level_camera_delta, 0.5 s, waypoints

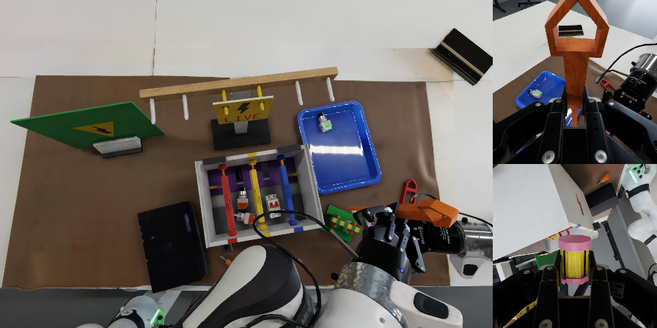R 349 606 -94, -91 40 2, -17 -34 -93, 30. L 290 424 -30, 63 55 55, 66 -1 -75, 20. Camera 866, 2 99 15, 100 -2 0

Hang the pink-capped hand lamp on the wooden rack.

R508498488501497500470 L500500500500501500480
